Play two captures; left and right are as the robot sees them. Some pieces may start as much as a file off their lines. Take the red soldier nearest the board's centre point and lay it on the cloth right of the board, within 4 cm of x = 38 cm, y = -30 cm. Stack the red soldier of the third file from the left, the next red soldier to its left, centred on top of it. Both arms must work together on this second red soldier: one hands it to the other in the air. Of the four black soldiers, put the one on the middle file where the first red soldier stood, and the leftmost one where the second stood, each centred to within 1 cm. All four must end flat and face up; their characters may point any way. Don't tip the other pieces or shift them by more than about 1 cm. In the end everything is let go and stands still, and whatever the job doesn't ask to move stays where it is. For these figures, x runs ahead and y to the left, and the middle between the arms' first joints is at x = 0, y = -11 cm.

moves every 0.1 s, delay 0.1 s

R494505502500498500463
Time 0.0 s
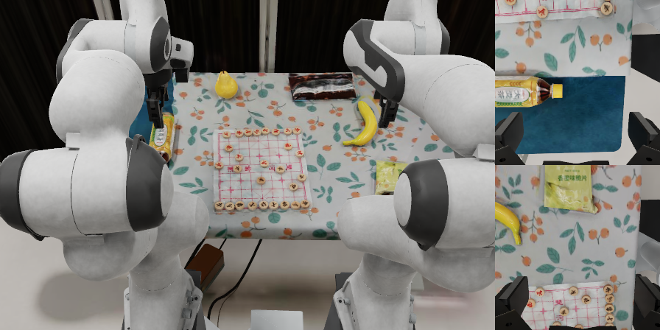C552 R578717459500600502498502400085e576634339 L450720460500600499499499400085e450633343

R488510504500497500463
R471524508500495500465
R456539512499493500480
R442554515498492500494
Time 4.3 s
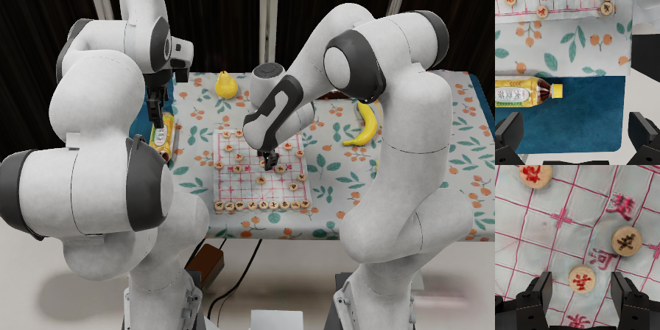C552 R512786478500600500536500407048e558638417 L450720460500600499499499400085e450633343

hold
R499502500
R499502500
R500502500
R500502500
hold
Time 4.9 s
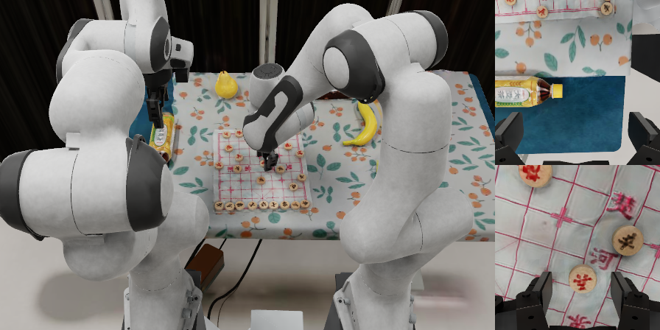C552 R512786478500600500536500407048e558638417 L450720460500600499499499400085e450633343

R500502500
hold
hold
hold
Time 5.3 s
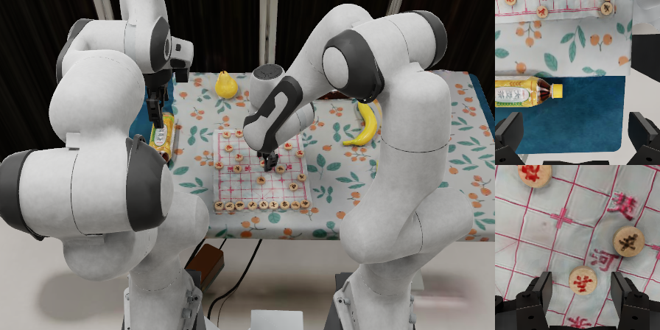C552 R512787478500600500536500407048e558639418 L450720460500600499499499400085e450633343

R500501500
hold
R501501500500500500486
R501501499500500500486
R501501499500500500487
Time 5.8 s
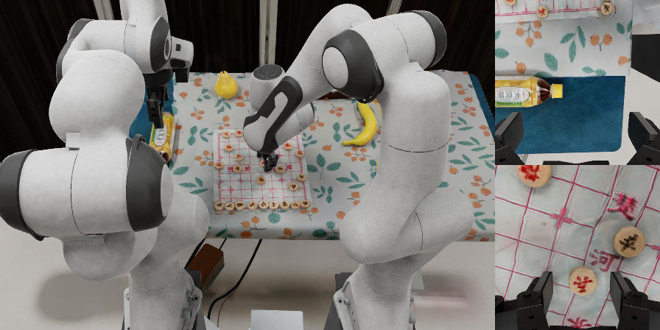C552 R512787478500600500536500407041e558639418 L450720460500600499499499400085e450633343

hold
R500500499500500500466
R500500499500500500466
R500500500500500500467
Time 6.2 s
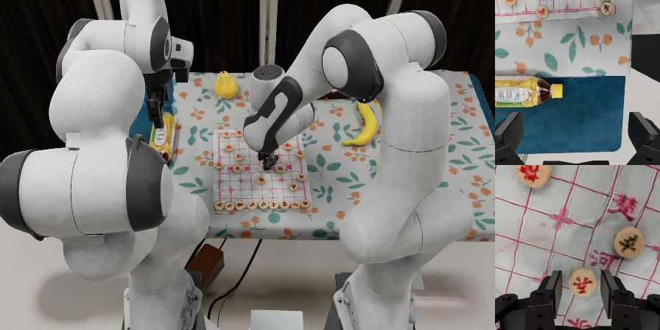C552 R512787478500600500536500407033e558639418 L450720460500600499499499400085e450633343

R501500499500500500478
R501500499500500500478
R501500499500500500478
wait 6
R500493499 L504508501500500500463
R500486499 L508516501500500500463
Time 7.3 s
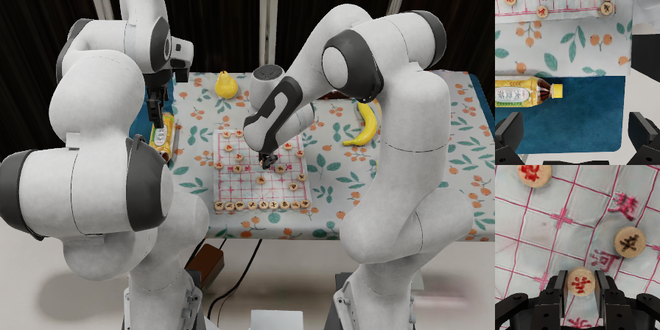C552 R512787478500600500536500407022e558639418 L450720460500600499499499400084e450633343

R512472498500493500490 L520539503500500500466
R523458496500486500490 L531561505500500500481
R548458491499474500490 L541580506
R571463485499466500490 L547590505
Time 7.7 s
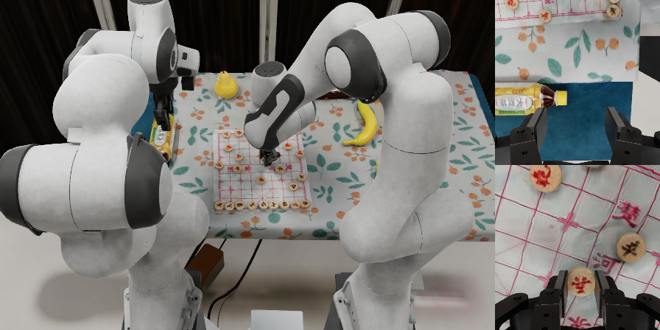C552 R514784479500600501544501410022e560637416 L454728461499600501497501400049e450632346

R586473479499459500490 L552590505497498499500
R592482475499454500490 L556588505497498499500
R588488474499452500490 L564579504498498499500
R583490475500451501490 L571573503
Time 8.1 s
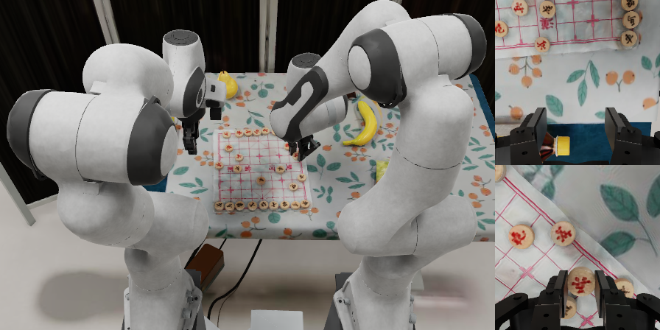C552 R538778477501600500576499436022e568631407 L468751462499600502497502400049e451627363

R573495479501453501490 L579561501498498499500
R565500482501456502490 L585552500497498499500
R543509486501465502490 L582542502497499498500
R525517490501472502490 L576536503
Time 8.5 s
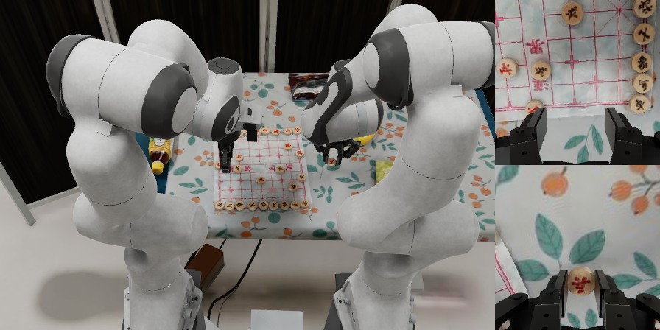C552 R561779472501600499598499478022e573629402 L490768462499600502498502400049e457626384

R508517493500483501490 L559534504
R500517496500490501490 L544533504
R499513498499494501490 L527530504
R500508500500496501490 L515526503
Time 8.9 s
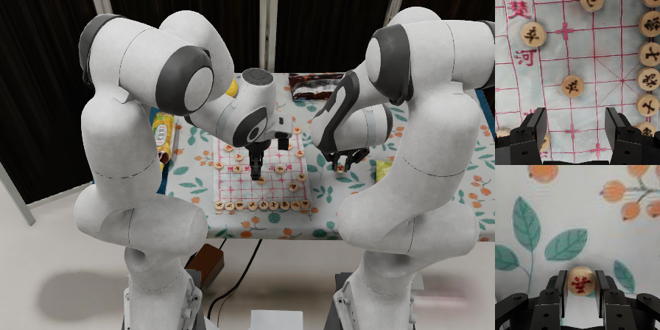C552 R565783470500600500600500494022e574630404 L506775462500600501497501400049e462628398

R501504501500496500490 L507519503
R502501502500497500490 L503512503
R502500502 L502508503
R502500502 L501505503
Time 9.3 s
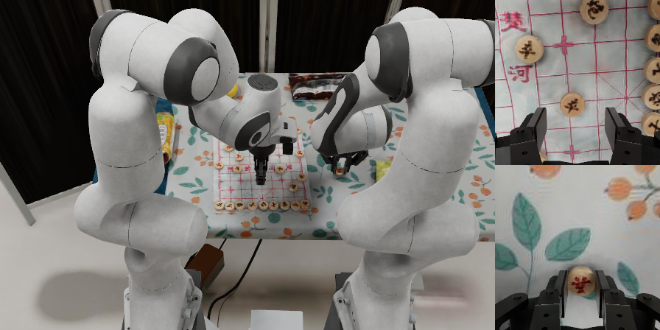C552 R565785470500600500600500496022e575631406 L509780462500600500497500400049e464630405

R501500502 L502505502
R501500502 L502505502
L502505502
L502505501
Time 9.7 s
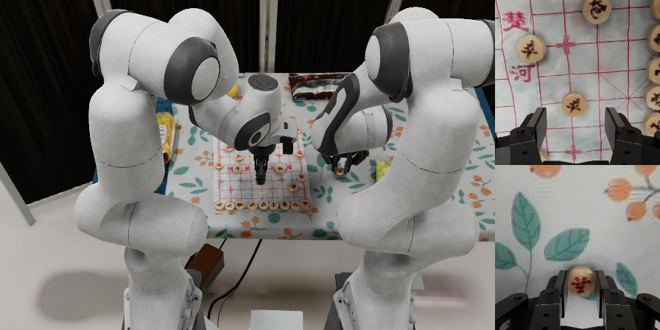C552 R565785470500600500600500497022e575631406 L509781462500600500498500400049e464631405

L501504501
L501502500
hold
hold
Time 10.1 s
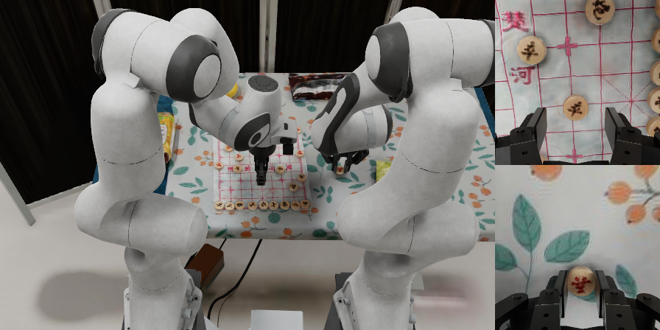C552 R565785470500600501600500498022e575631406 L510782463500600500498500400049e465631407

hold
hold
hold
hold
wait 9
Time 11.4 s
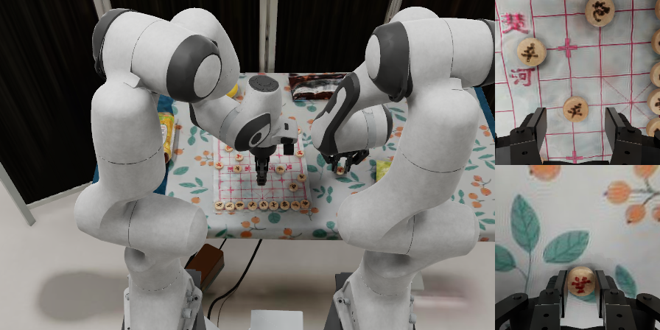C552 R565785470500600500600500497022e575631406 L510782463501600500498500400049e465631407

R499501500 L500503500
R499503501 L500508500
R499504501 L501511500
R499504501 L502514500
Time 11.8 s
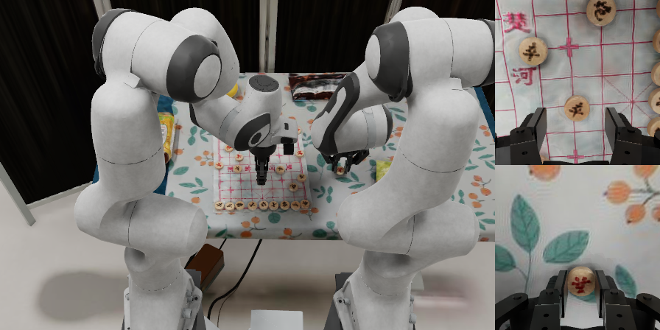C552 R565785470500600500600500497022e575631407 L510782463500600500498500400049e465631407

R499504501 L502514499
R499504501 L502514499
R500503502 L502513499
R500503502 L502512499
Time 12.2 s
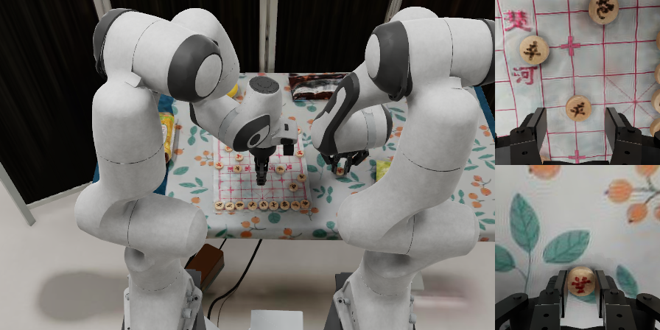C552 R565786470500600499600500497022e575631407 L510783463500600501498501400049e465632408

R500503502 L503512499
R500502501 L503512499
R500502500 L503511499
L502509499
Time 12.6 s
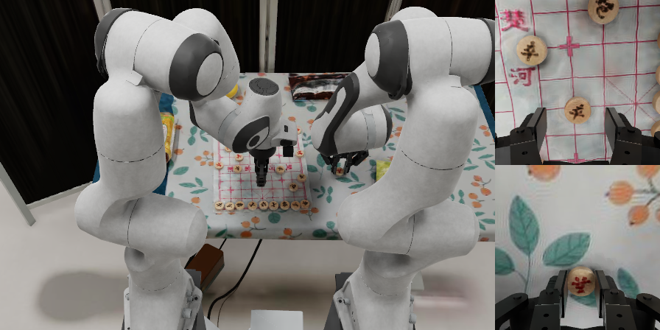C552 R565787470499600500600501497022e575631408 L510784463500600501498501400049e465632409

R500501500 L502506501
R499501499 L502503502
L502502502
R499501499 L502502502
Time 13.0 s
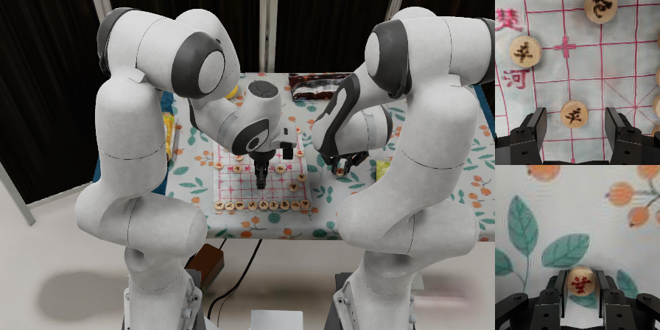C552 R565787471499600500600501498022e575632409 L510786462500600500498500400049e466633411

R500502499 L501502501
R500502499 L500502500
R501502499500500500524
R500501499500500500524 L500501500
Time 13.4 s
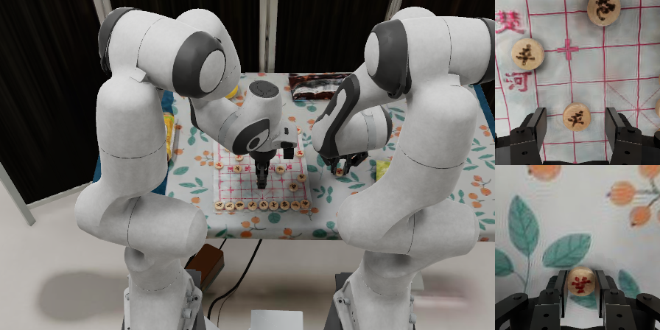C552 R565787470500600500600500498022e575632409 L510786463500600500498500400049e466633411

R500500499500500500524 L500501500501500500486
R500500499500500500516 L500501500501500500486
R500493500 L500501499501500500488
R500487500
